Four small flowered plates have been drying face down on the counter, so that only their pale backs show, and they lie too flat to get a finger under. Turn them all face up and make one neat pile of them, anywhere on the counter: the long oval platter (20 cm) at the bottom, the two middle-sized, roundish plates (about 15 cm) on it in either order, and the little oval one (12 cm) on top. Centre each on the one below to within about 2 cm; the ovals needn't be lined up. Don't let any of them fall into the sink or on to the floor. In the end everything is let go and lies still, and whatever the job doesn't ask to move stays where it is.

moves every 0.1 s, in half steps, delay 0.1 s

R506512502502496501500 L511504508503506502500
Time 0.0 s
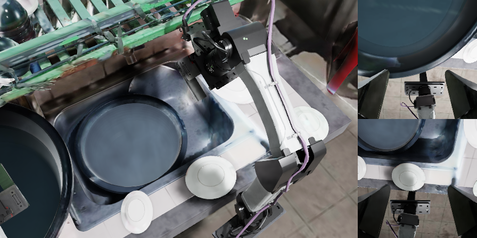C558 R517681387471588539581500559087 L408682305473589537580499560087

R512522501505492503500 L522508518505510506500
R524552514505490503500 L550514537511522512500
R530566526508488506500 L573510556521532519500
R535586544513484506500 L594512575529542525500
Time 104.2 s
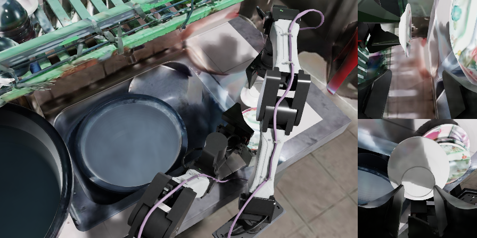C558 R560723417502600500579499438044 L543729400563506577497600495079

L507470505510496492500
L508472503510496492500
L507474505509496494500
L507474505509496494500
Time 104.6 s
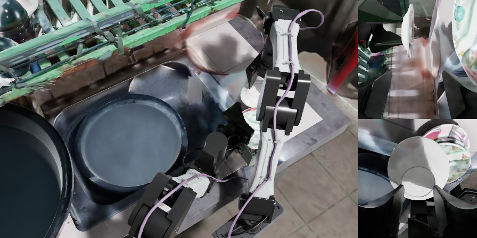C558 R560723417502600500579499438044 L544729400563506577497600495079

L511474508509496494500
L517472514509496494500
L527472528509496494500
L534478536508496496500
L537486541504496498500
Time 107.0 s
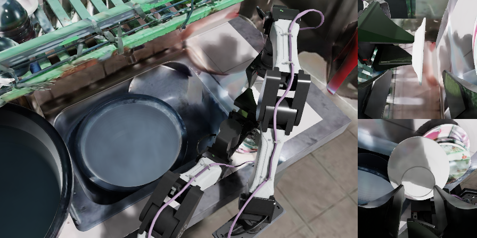C558 R560723417502600500579499438044 L552725410561501579500600500079

L500500500500500500484
L502500501500500500484
L502502501500500500460
L500502500500500500460
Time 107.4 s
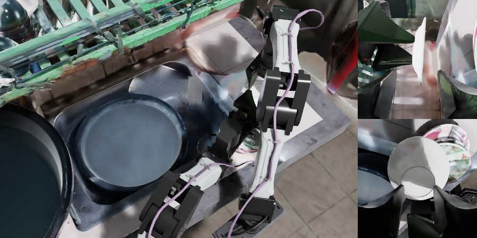C558 R560723417502600500579499438044 L552724410561500579500600500058

L501502498500502500460
L501502498500502500470
L501502498500502500481
L501496498500502500492
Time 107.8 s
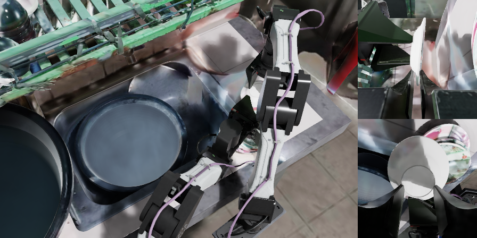C558 R560723417501600500579499438044 L552725410561501579500600499009

L501498498500502500493
L501498498500502500494
L501498498500502500494
R497498500500500500518
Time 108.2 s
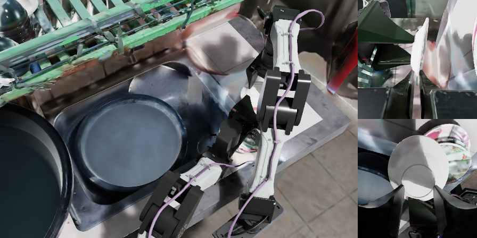C558 R561724417501600500579499438043 L552725410561501579500600500008

R497498500500500500518
R500498500500500500514
L501494498
L501492498
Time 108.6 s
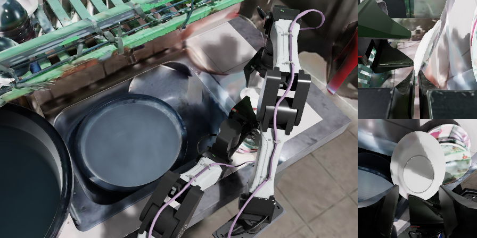C558 R561723417501600500579499438059 L552726410561502579499600499005

L500492500
L500492500
R500490497501500498500 L498494499
R501480496505502496500 L498492499
R520462489511504491508 L497480500500500493496
R538444480518508485508 L494470501496500488496
R573422466525512478517 L488452504483502469496
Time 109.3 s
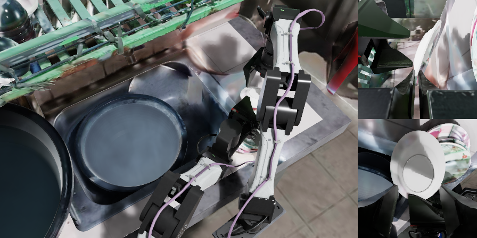C558 R561723417501600500578499438064 L552726410561502579499600498005

R605408454532518471513 L484434506471502451496
R633406454533524467514 L481418506452504422496
R643412463532526464508 L479394505439504399496
R633424481527522465506 L478378507427504381496
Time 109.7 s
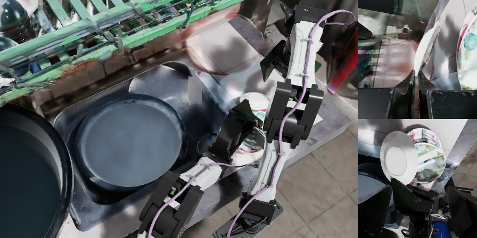C558 R575709410511599511571500430083 L552730410561506579518596479005

R623426496526520467500 L479374505418504369496
R593432507523514470500 L487384501412504365496
R573444507517512475500 L495400494404506365496
R545468505510506482500 L502414487399506368496
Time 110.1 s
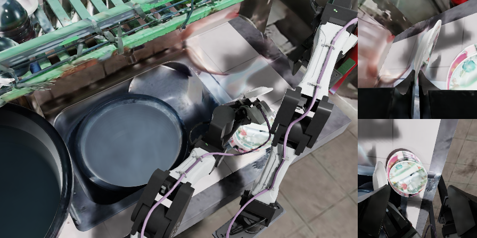C558 R591700407523595519563500422086 L549724412560504580565556448005

R531482505506504487500 L507420480395504371496
R522496503502502490500 L507418476391502373496
R519498504501502491500 L508414471390498374496
R519498504501502491500 L512410462386494381496
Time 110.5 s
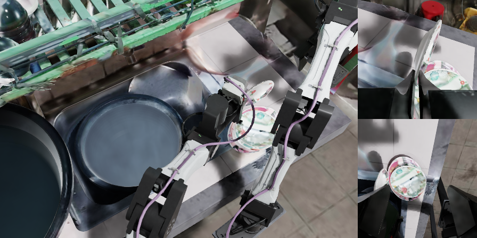C558 R594697408527594522562501421086 L550725410561514578578471444005

R519498504501504491500 L513410453384490387496
R519498504501504491500 L519418438382486400496
R519498504501504491500 L520426426381482412496
R519498504501504491500 L519444423393480433496
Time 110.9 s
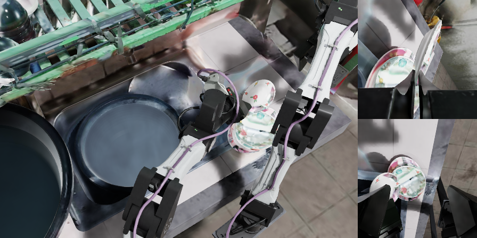C558 R594697408527594522562501421086 L552725403563531572555418487005

R519498504501504491500 L519464423405478448496
R517498504503502492500 L518492432428482467496
R515500506502502494500 L519516438448488481496
R514500505502502494500 L510524454466492489496
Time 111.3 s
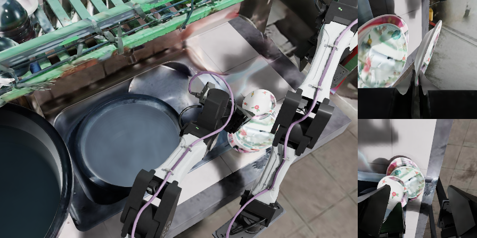C558 R594697407528594521562500421086 L554728396562545564540412523005

R514500505502502494500 L502520472480494493496
R514500505502502494500 L498502489492496494496
R514500505502502494500 L496496495496496495496
R512500504 L497494498499496494496
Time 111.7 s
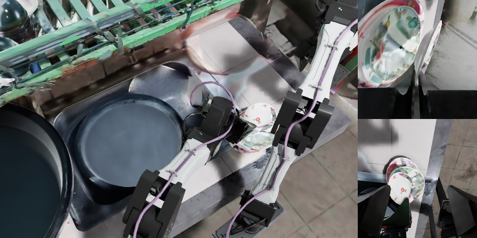C558 R594697407528594521562499421086 L555734392561552560539414534005

R512500504 L497492498499496494496
R510500502 L498486499499498494496
R509500504 L500482500502498494496
R509500504 L499482502502498494496
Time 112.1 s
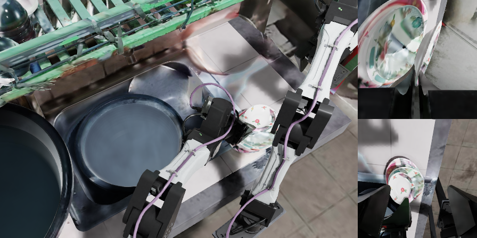C558 R595697407529593521561499421086 L555735391561553559539415535005

R509500504 L500482500502498494496
R508500506 L499482502502498494496
R508500506 L500482500502498494496
R508500506 L499482502502498494496
R507500505 L500482500502498494496
R507500505 L500482500502498494496
R507500505 L500482500502498494496
R508500506 L499482502502498494496
R507500505 L501490498502498494496
R507500505 L505498496
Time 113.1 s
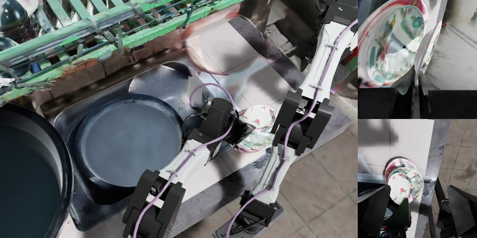C558 R595697407529593521561498421086 L555736391561553559539415536005

R507500505 L509516494
R505500506 L513530492
R505500506 L513538495
R505500506 L512548496
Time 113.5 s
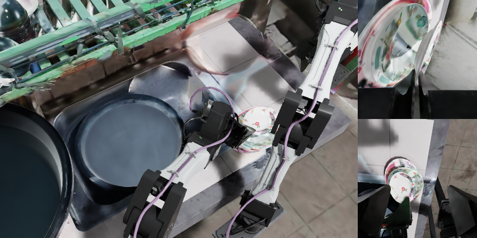C558 R595697407529593520561498421086 L556738390562552559538415535005

R505500506 L507544500
R505500506 L503538502
R505500506 L503522502501498498514
R504500505 L502510504502498497512
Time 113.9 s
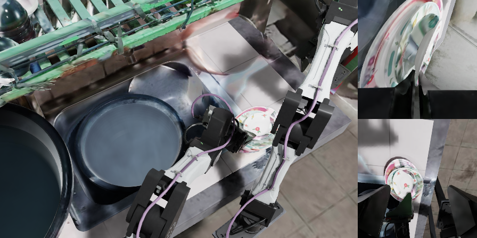C558 R595697407530593520561498421086 L557744389562552559538414535006

R504500505 L502508504501498498510
R504500505 L502510501
R504500505 L500512500
R504500505 L500512500
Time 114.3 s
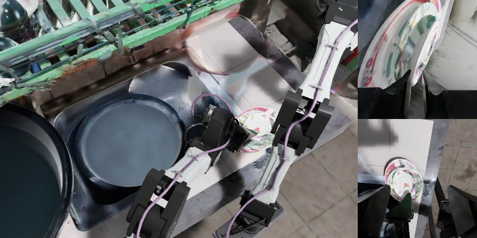C558 R595697407530593521561498421086 L557744390562551560537414534017

R504502505 L500506500498498499514
R502502504 L500500500498498499514
L496496495498498499509
L491492491
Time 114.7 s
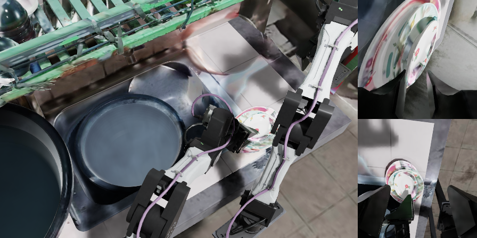C558 R596697408531593522561499421086 L557744390562551560537414534030

L479478478
L465462466501498498500
L447434451
L436408445505498496500
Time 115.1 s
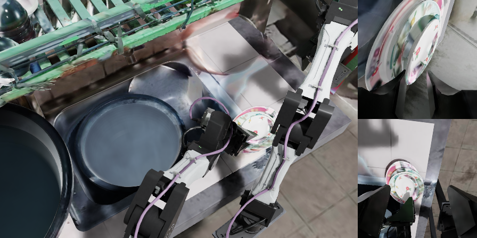C558 R596697408531593522561499421086 L555743386562551559537414535030

L425386450514498498515
L417370461521496498515
L411368477529494503526
L408380482534494511517
